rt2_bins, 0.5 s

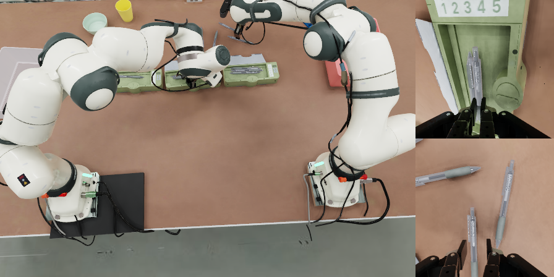R 699 -206 34, 5 2 -100, 91 -42 3, 32. L 458 66 49, 33 43 -84, -93 -3 -38, 10. Camera -247 -3 1105, 35 -2 -94, -5 -100 0

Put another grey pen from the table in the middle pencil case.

0 128 128 128 128 128 128 164 128 128 128 128 128 127 255
